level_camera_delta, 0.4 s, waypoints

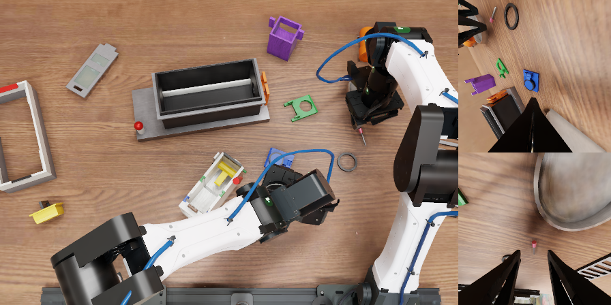R 311 856 352, 5 98 -21, 97 0 26, 42. L 113 818 208, 19 82 54, -30 57 -77, 0. Camera 895, 1 95 31, 100 -1 0

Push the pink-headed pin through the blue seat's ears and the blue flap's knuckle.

R501524495500502500499 L500500500500500500500
